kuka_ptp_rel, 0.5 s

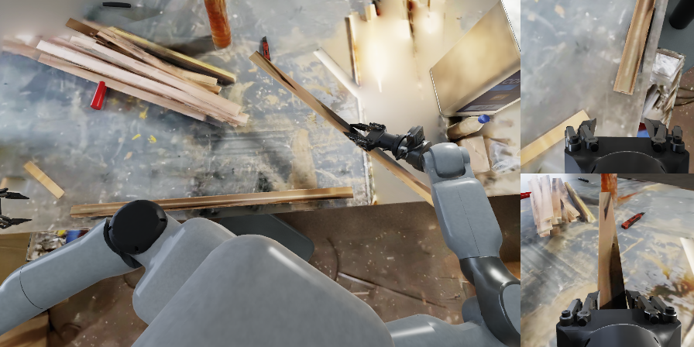R joints 23 43 -69 75 62 -11 -49, 591 -34 151, 13 80 -59, 99 -17 -1, 40. L joints 163 -66 -112 -77 -20 -30 81, -216 674 161, 17 -13 -98, -60 -80 0, 72. Camera 111 12 972, 21 14 -97, 56 -83 0

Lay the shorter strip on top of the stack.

R: PTP_REL {A1 0.63, A2 0.85, A3 -0.15, A4 2.19, A5 -0.44, A6 -0.79, A7 -0.46}
R: GRIP(0.0)
L: GRIP(72.2)
